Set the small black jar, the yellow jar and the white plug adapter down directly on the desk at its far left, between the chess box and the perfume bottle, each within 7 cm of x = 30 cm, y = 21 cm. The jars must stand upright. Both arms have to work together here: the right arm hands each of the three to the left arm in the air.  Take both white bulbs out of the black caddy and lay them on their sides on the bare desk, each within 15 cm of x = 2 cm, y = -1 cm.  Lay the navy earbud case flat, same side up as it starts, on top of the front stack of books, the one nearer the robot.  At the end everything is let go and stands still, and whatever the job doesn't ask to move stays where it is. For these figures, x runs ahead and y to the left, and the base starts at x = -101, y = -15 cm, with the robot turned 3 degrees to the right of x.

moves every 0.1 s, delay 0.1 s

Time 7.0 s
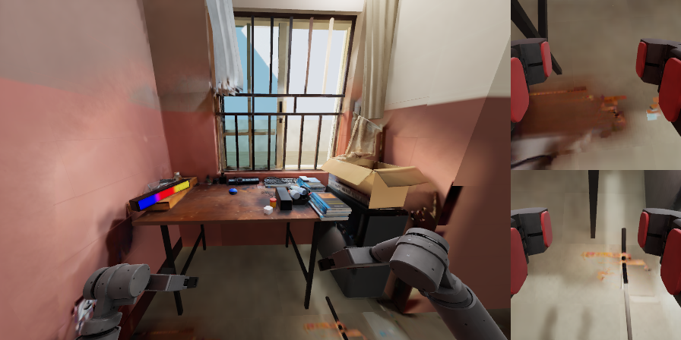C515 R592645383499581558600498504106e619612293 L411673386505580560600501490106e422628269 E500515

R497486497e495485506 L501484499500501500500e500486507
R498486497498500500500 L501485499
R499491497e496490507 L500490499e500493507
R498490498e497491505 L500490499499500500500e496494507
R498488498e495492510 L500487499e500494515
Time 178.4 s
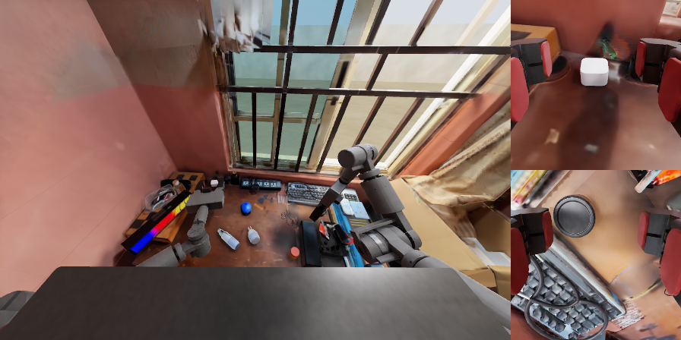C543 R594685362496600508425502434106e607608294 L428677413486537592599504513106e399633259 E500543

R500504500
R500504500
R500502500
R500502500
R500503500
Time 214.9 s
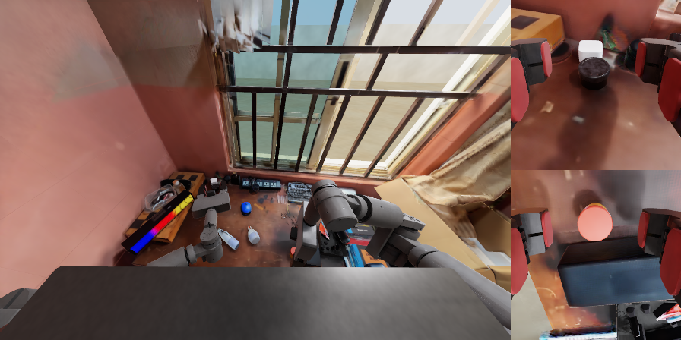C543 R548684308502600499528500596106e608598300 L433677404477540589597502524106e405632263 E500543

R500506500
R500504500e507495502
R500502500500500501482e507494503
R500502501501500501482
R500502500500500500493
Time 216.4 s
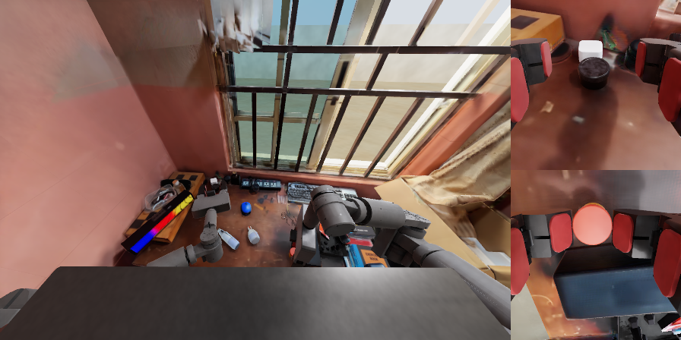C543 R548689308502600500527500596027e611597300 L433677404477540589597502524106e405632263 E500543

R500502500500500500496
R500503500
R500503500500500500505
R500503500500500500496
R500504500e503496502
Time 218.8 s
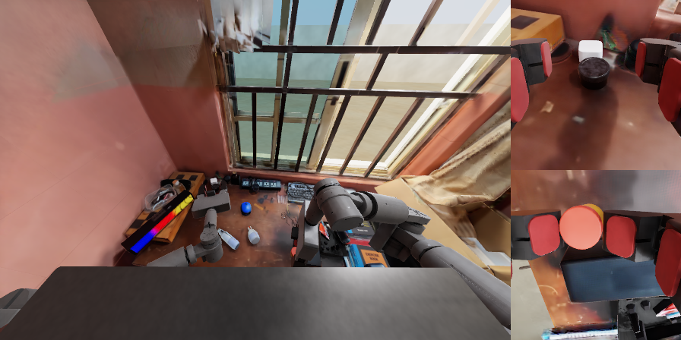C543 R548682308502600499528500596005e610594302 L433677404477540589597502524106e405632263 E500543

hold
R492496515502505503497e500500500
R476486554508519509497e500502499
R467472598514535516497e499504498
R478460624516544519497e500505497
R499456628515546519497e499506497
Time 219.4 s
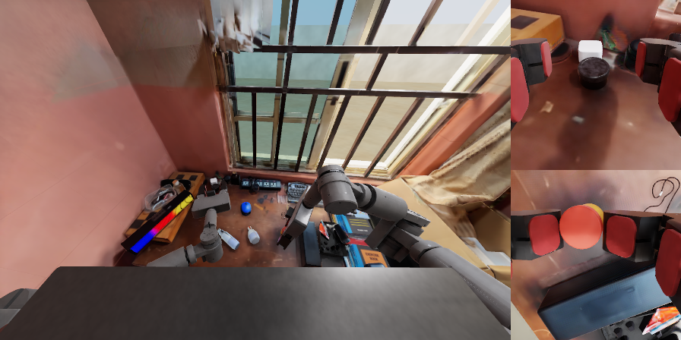C543 R539674336488598515560495580005e610596301 L433677404477540589597502524106e405632263 E500543

R516464603512539515497e499505497
R518477565508525509497e499503498
R508491524503509504497e499501499
R502498504
R500500500
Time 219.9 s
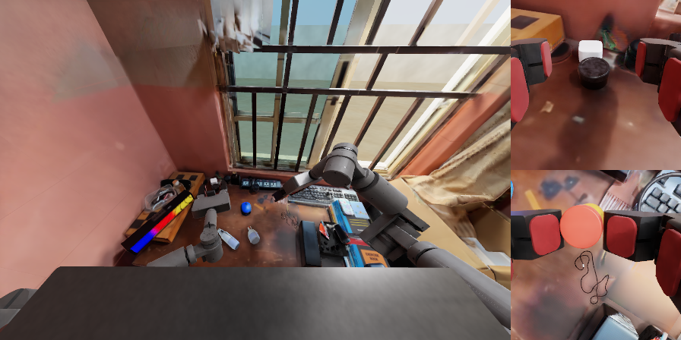C543 R544660374483591538591499542005e610597300 L433677404477540589597502524106e405632262 E500543

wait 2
L506500499500502501500e500501498
L525498497500509502500e496503491
L547494493500517503500e491506483
L564486487501524504500e488507477
L574476480503528506500e485507472
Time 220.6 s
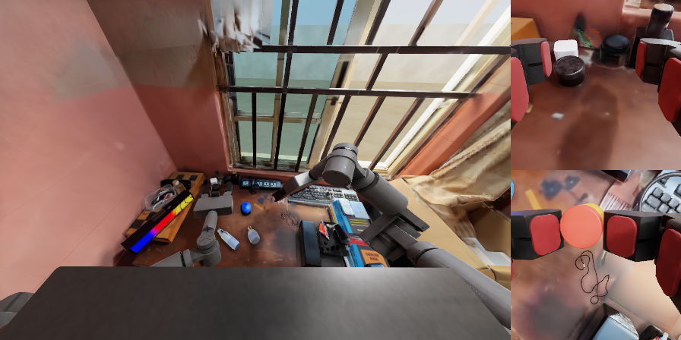C543 R544660374483591538591499542005e610598300 L446675402492539592600505506106e402634257 E500543

L576466473506528506500e486506471
L569458468509526506500e486504471
L558454468510522505500e487503473
L542460471509517504500e489501479
L524474482506510502500e492500487
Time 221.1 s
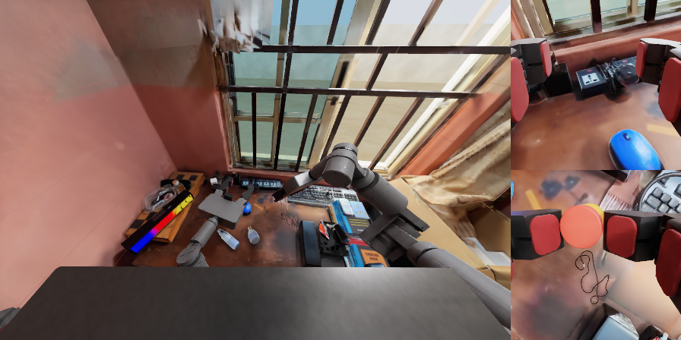C543 R544660374483591538591499542005e610598300 L482654387532527591591518463106e395636244 E500543

L508490493503504500500e497500494
L501499499
hold
hold
hold
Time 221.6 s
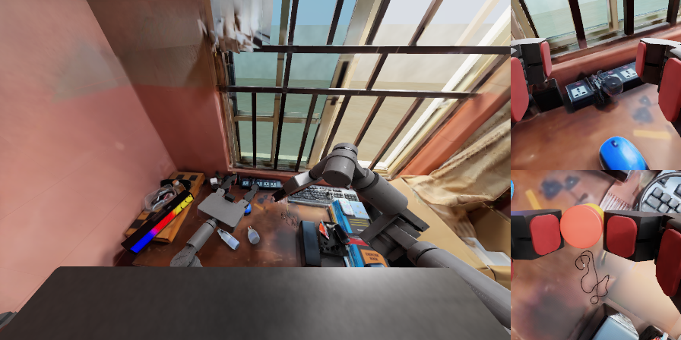C543 R544660374483591538591499542005e610598300 L485650384537524590588521458106e393636241 E500543

L502501499499500501500e501500501
L506505498499502502500e500500502
L511511496499505503500e497500503
L517515494498507504500e496499505
L521519492497509505500e496499507
L525520489497512505500e495499508
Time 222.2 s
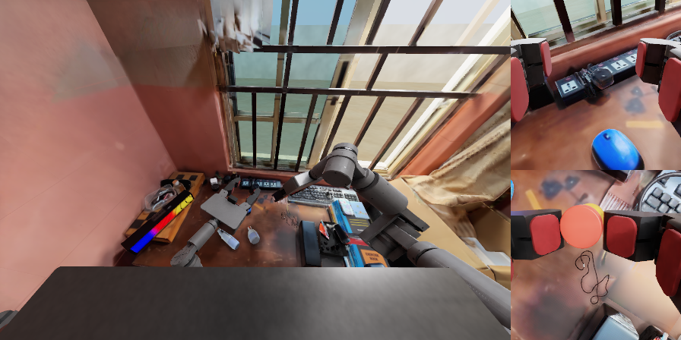C543 R544660374483591538591499542005e610598300 L491655382542529586584524451106e393636242 E500543

L527519486498513505500e493498508
L529519484499514505500e493498510
L531515483500515505500e493498511
L530511482501515504500e493497512
L529506482501515502500e492497512
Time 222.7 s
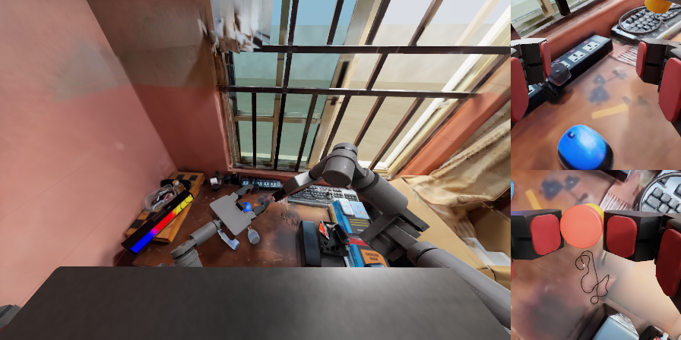C543 R544660374483591538591499542006e610598300 L506665374560535572565531431106e389635247 E500543

L527501482502514501500e493497512
L525498483503513500500e492497512
L522493486505512500500e493496511
L519489488505511499500e493496511
L515487491505509498500e493496510
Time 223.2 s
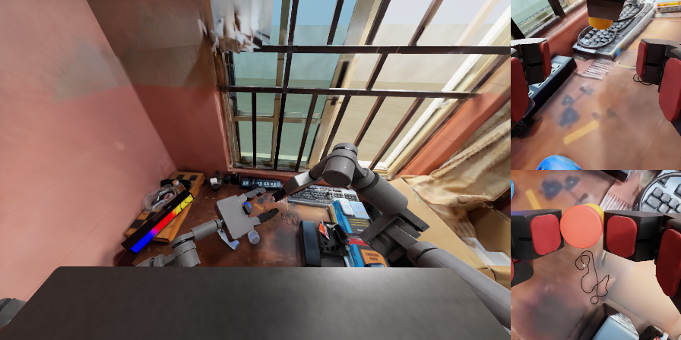C543 R544660374483591538591499542006e610598300 L519664365575532557546537419106e386634253 E500543

L511486494505507498500e494496509
L509485497505506498500e494496508
L507486498505505498500e495497507
L504488499504503498500e496497506
L502492500502502498500e497498504
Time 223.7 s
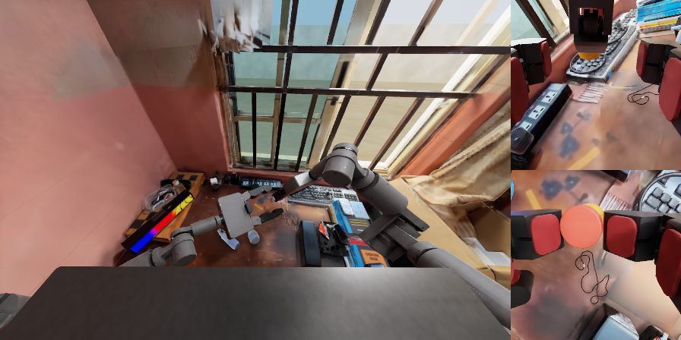C543 R544660374483591538591499542006e610598300 L525657362583524551537544418106e383632258 E500543

L502495500e499499503
L501498500e500500501
hold
hold
hold
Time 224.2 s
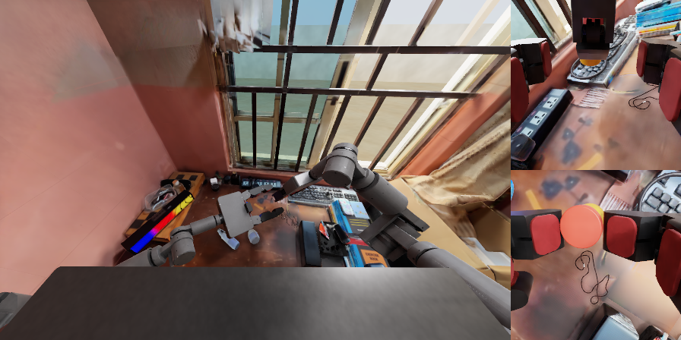C543 R544660374483591538591499542006e610598300 L525655362584522550537544418106e382632259 E500543

hold
L504500504
L509502507
L511502508
L511501508
L511501508
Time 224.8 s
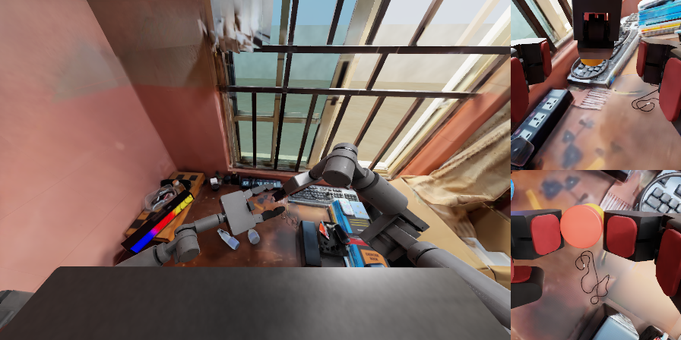C543 R544660374483591538591499542006e610598300 L528656365584523550537544418106e385631261 E500543

L510501507
L511501507
L512502507
L507501504
L506501504
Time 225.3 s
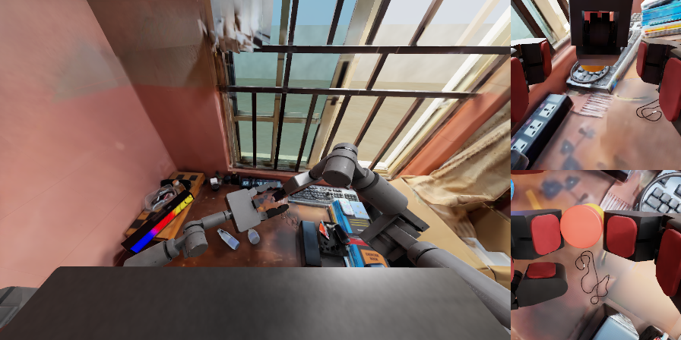C543 R544660374483591538591499542006e610598300 L533658369584523550537544418106e391631265 E500543

L508501505
L507500504
L506501503
L506502504
L507501504
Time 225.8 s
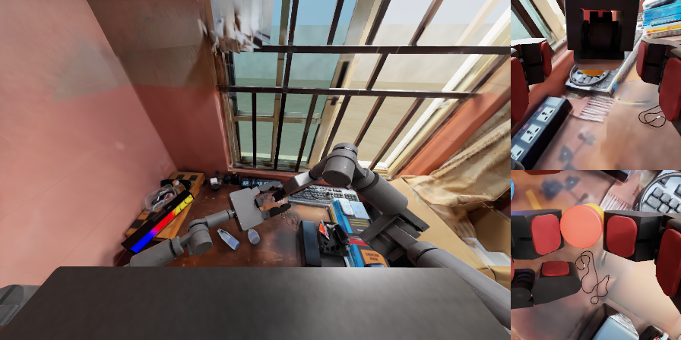C543 R544660374483591538591499542006e610598300 L537659371584523550537544418106e394631267 E500543

L504500503e507501499
L504500502
L505501503
L504501502
L503500502501500500481
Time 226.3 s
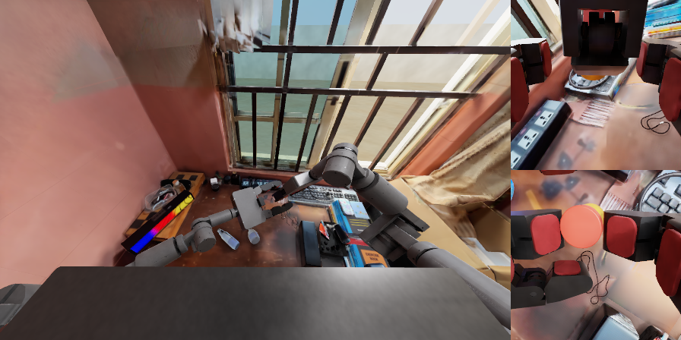C543 R544660374483591538591499542006e610598300 L539659372584523550537544418106e397630268 E500543

L502500501501500500481
L502499501500500500494
L502500501500500500487
L502500501500500500478
L502500501500500500488
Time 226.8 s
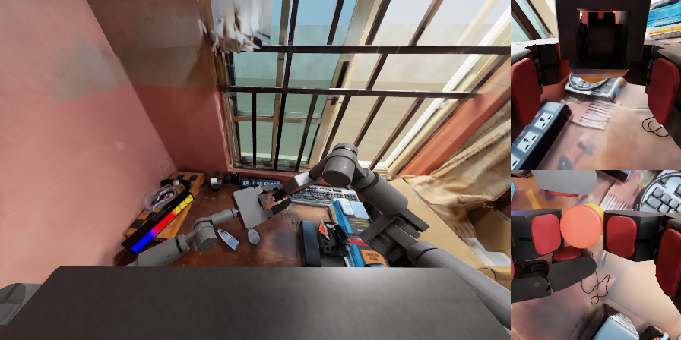C543 R544660374483591538591500542006e610598300 L540659373584522550537544418057e398630268 E500543

L502500501500500500505
L501500501500500500493
L502500501500500500494
L503500502
L503500502500500500494
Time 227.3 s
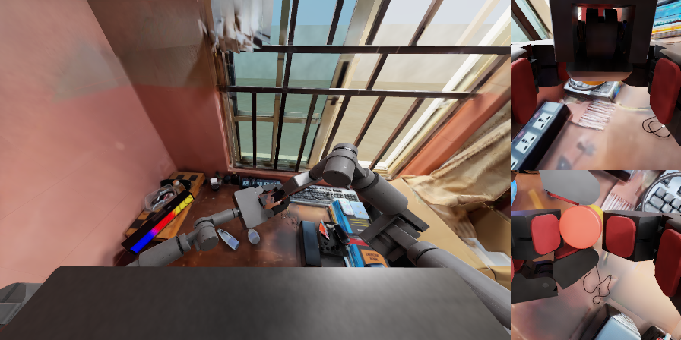C543 R543660374483591537591500542007e610598300 L541660373584523550537544418032e399630269 E500543

L503501502
L502500502500500500505
L502500502500500500496
L503501501
L503500501
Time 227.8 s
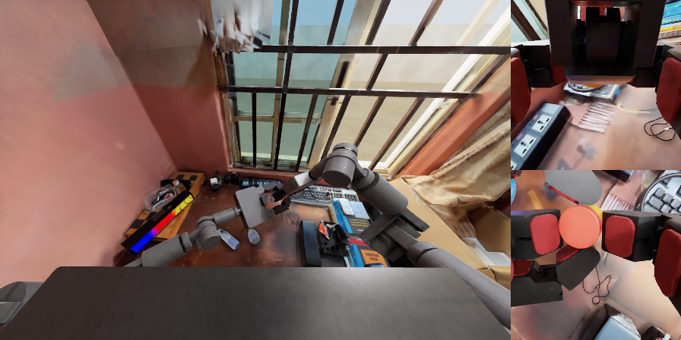C543 R543660374483591538591500542007e610598300 L543660374584523550537544418021e401629270 E500543

L502500502500500500492
L503501502500500500492
L503500502500500500492
hold
hold
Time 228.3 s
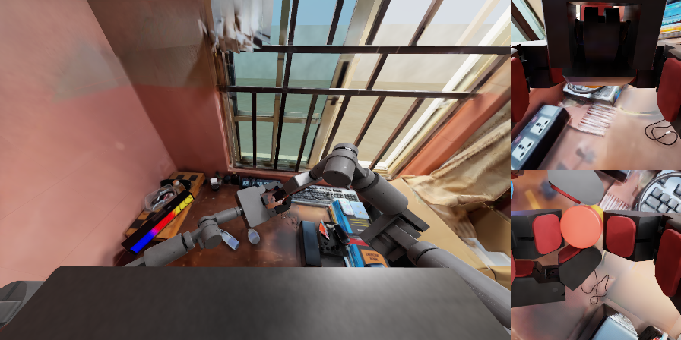C543 R544660374483591538591499542008e610598300 L544660375584523550537544418018e402629271 E500543

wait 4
R500497499500500500519
R501494498500500500519
R501492497500500500533
R503491497500500499517
R503492497500500499530e492501500 L500500500500500500495
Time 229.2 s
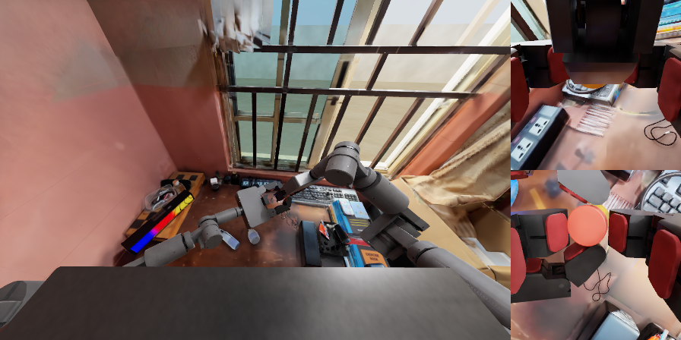C543 R543658373483591537590500543036e609597300 L545660375584523550536544418017e402629271 E500543

R502494498500500500520e492504499 L500500500500500500494
R500496498500500500518 L500500500500500500495
R501497499500501500521
R502493497500500500540
R501489495500500500540
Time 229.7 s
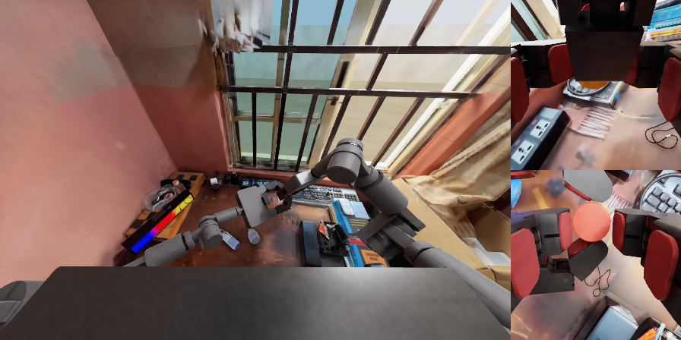C543 R544655371483591537590499543074e607597301 L545660375584522550537544418017e402629271 E500543

R502488495500500500516
R502488495500500500517e492500501
R502487495e489500501
R501487495
R501492497
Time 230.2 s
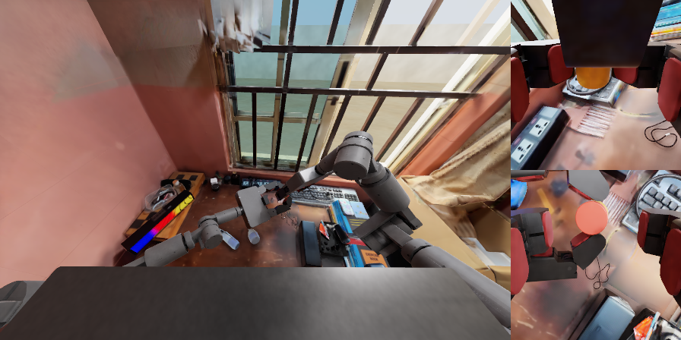C543 R545649369483591537591499542106e605596302 L545660375584522550537544418017e402629271 E500543

hold
hold
hold
L499500500e500500499
L498502499e500501497
L497503499498499500495e501502495
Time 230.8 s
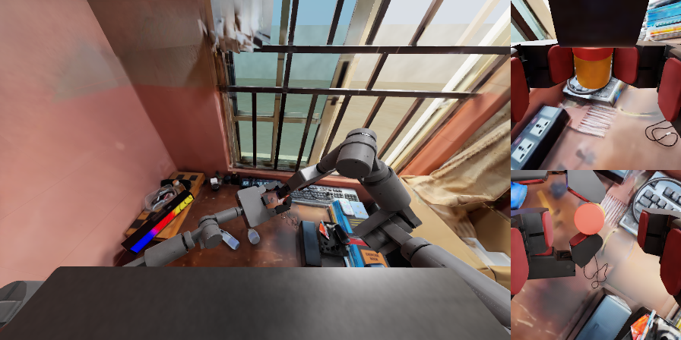C543 R546647369484591538591499542106e605595302 L544660375584523550536545418017e402629271 E500543

L496504499497497500495e501503493
L494506499497497500495e501504490
L492507500497496501495e502505488
L489507501496495501495e502505486
L485508502496494500495e501505485
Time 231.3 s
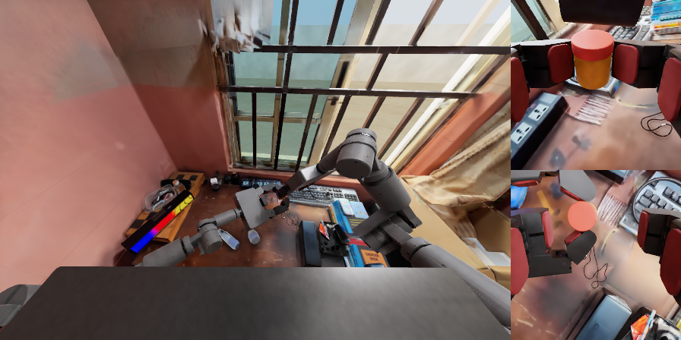C543 R546647369484591538591499542106e605595302 L541663375581526553541540418017e403631266 E500543

L482507504496493500495e501506483
L479507506496491500495e502506482
L476505509496490500495e503505481
L472504510497489500495e503505481
L469503511497488499495e502505480
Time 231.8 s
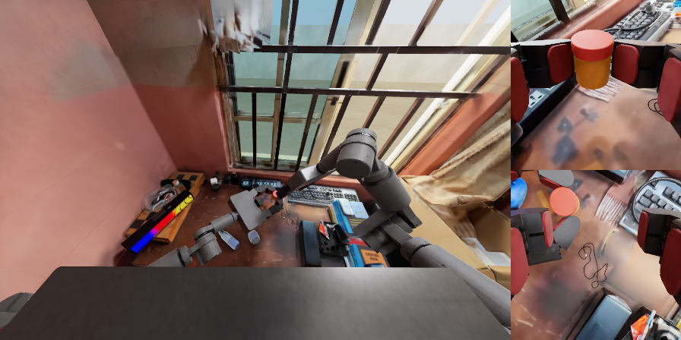C543 R546647369484591538591499542106e605595302 L530666378572530563554533423017e404634257 E500543

L467499513498488499495e503504480
L464497513498487498495e503503481
L462494513499486498495e503503480
L462492512499487497495e503502481
L462490511500487497495e502502482
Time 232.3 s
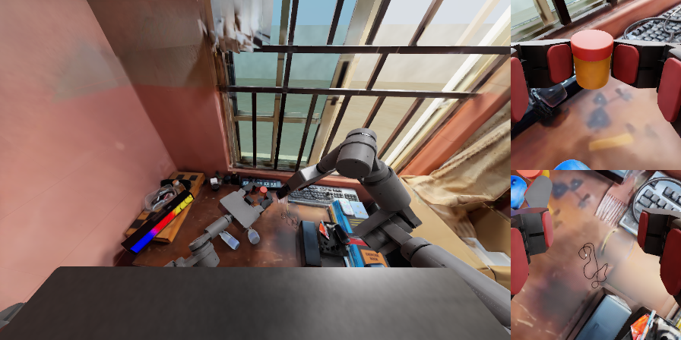C543 R546647369484591538591499542106e605595302 L512665385556530577572528437017e405636247 E500543

L463489509501488497495e502501484
L465488508501489497495e502501485
L468488507502490497495e502500486
L473489505502492498495e502500488
L478490503501493498495e501500491
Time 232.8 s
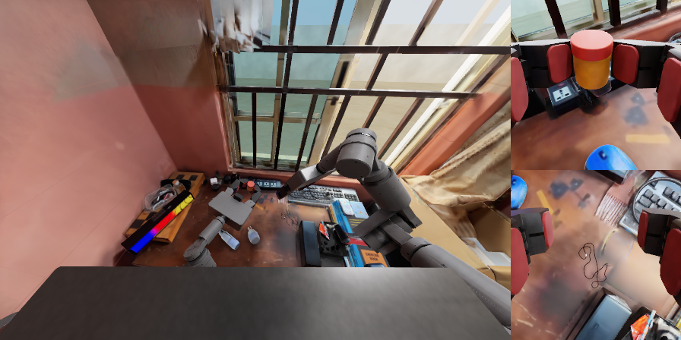C543 R546647369484591538591499542106e605595302 L494658390541525588585524454017e406636239 E500543

L484494502501495498495e501500494
L490496501e500500496
L496499500e500500498
hold
hold
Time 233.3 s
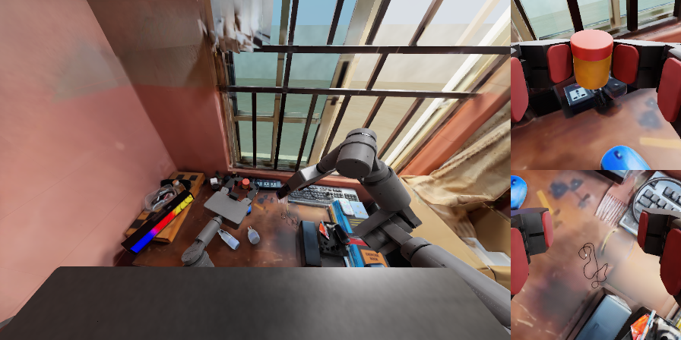C543 R546647369484591538591499542106e605595302 L488655391536523590588523459017e406636237 E500543

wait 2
L497505502499498500495e502500501
L491517506496495499495e503500506
L482530511493492497495e503499512
L471540515491488496495e503499518
L461545518490484496495e504498523
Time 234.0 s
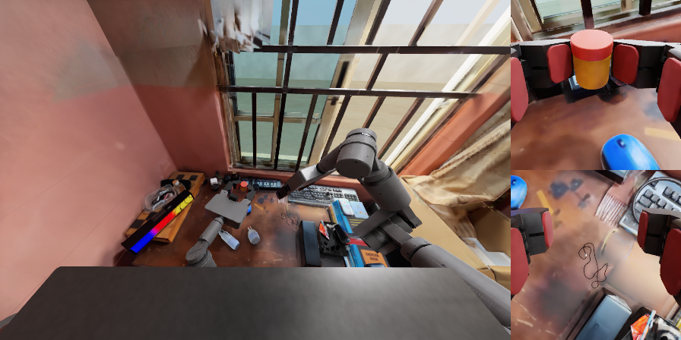C543 R546647369484591538591499542106e605595302 L483665393529529591592517466017e408636240 E500543

L450544519490480496495e505497527
L441539517492478496495e505496528
L436530516496477497495e505495528
L436520513499478498495e505494526
L439509510501480498495e504494523
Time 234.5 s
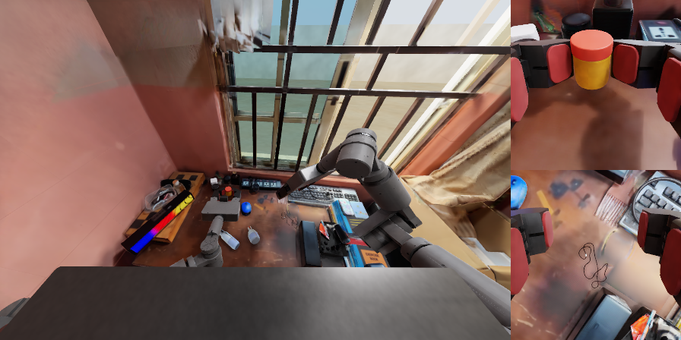C543 R546647369484591538591499542106e605595302 L454686402496541591600508501017e410634253 E500543

L447501508503482498495e504494520
L458496506503486499495e503495516
L475497502502492500495e501497508
L491498501e500499503
hold
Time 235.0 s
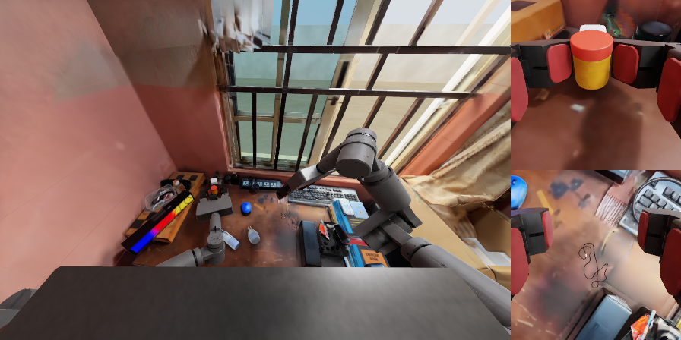C543 R546647369484591538591499542106e605595302 L432686405474538589596505526017e412632261 E500543

hold
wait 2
L501505500
L501511501
L500511504
L500509507e495496514
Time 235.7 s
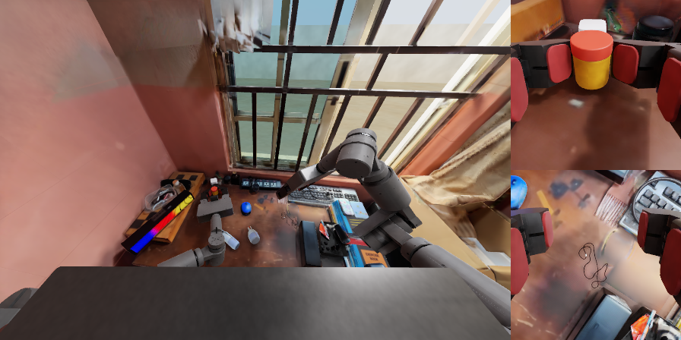C543 R546647369484591538591499542106e605595302 L433689405474538589596505526017e412631263 E500543

L498506509e494495516
L497501511
L497501510
L498501508
L499500502500500499521
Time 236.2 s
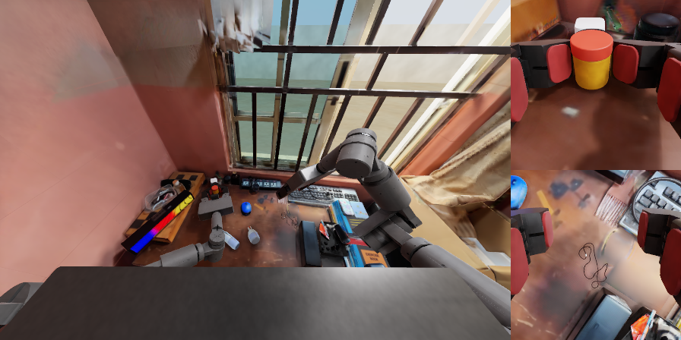C543 R546647369484591538591499542106e605595302 L432691410474537589596505526017e411629269 E500543

L500497498500500499522
L501496494500500500536e494502499
L501496491500500500511e494502497
L501496490500500500528
L502495491500500500526
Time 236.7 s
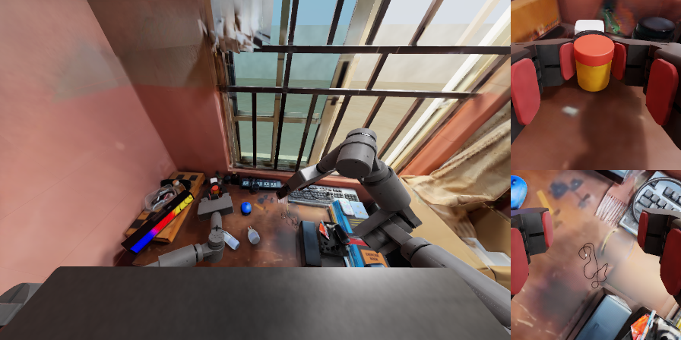C543 R546647369484591538591499542106e605595302 L433690408475538589597504526049e410630268 E500543

L502496492500500500515
L501497492500500500519
L501495492
L502492492500500500509
L502492491500500500510
